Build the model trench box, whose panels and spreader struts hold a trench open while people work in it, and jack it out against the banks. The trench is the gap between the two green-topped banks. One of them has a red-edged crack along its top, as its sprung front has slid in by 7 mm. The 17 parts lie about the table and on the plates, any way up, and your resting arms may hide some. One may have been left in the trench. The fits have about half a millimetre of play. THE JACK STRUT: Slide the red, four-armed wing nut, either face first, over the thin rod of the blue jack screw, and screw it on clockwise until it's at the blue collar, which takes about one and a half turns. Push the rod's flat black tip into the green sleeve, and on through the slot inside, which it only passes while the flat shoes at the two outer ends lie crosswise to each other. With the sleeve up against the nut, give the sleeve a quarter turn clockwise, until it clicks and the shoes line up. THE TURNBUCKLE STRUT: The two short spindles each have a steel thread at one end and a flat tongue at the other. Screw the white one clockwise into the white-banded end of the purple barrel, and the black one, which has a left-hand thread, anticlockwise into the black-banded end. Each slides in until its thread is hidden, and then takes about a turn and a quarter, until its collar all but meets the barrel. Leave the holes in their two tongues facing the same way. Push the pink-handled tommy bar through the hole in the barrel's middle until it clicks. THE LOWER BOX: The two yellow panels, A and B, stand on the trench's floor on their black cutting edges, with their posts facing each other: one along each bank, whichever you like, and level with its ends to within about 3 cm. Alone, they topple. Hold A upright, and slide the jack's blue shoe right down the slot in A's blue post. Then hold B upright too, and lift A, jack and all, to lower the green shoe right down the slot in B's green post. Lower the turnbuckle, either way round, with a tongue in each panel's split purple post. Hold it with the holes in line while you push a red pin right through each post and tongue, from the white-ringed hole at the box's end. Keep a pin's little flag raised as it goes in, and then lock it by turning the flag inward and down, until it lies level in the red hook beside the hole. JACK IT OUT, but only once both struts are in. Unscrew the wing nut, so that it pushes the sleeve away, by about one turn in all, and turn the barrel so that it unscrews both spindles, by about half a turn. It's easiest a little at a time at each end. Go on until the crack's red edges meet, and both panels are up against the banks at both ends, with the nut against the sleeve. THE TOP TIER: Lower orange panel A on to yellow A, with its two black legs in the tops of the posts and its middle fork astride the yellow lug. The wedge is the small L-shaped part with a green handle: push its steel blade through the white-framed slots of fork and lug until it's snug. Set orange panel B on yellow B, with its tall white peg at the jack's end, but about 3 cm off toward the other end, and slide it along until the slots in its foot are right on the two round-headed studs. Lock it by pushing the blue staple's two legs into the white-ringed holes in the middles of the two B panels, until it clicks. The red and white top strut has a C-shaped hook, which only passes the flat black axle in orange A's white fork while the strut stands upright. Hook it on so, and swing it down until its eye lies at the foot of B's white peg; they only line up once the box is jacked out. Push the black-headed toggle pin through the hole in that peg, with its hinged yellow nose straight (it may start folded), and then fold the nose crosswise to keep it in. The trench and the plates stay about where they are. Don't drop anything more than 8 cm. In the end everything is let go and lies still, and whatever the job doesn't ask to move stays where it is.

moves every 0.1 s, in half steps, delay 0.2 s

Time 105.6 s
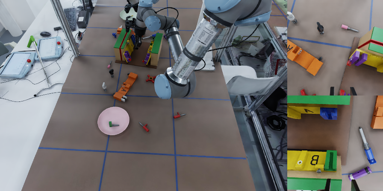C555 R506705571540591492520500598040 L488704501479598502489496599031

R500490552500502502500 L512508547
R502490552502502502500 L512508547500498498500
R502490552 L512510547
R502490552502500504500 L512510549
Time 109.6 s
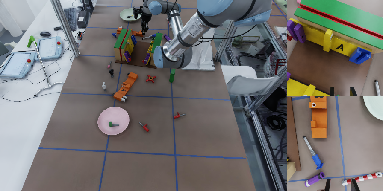C555 R510698628529596494520500598040 L499716556482598499482497598031

R502494536502500504500 L510518548
R502494534502500504500 L510518548
R502494534500500504500 L510518548500498500500
R502494534500500504500 L512518547
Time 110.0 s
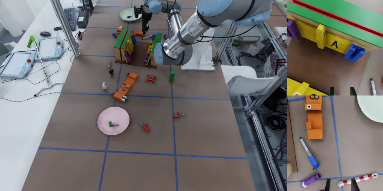C555 R510697633527596495520500598040 L500718562483598499481498598031

R501494532 L512516545
R501496524 L512518545500498500500
R501496518 L512520545
R500498510 L510520546500498498500
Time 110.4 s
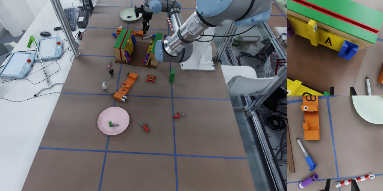C555 R511697637526596495520500598040 L501720567483598498480498598031

R500498506 L510522546
R500498504 L510522546
L512522545500498498500
L512522545
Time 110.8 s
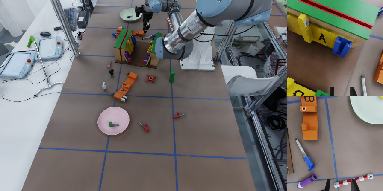C555 R511697638525597495520500598040 L502722572483599498480498598031

L512522543
L512524543500496498500
L510526544
L510528542
